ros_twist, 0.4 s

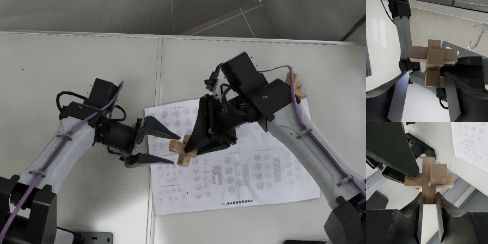R 237 24 169, -30 72 -63, -21 -69 -69, 19. L 231 73 158, -25 -91 -33, 97 -21 -15, 53. Camera 146 42 1028, 17 1 -99, 4 -100 0

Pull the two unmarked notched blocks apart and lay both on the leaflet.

right_twist: {linear: {x: -0.001, y: 0.000, z: -0.002}, angular: {x: 0.00, y: 0.00, z: 0.00}}
right_gripper: {position: 0.000}
left_twist: {linear: {x: 0.000, y: 0.000, z: 0.000}, angular: {x: 0.00, y: 0.01, z: 0.01}}
left_gripper: {position: 0.053}
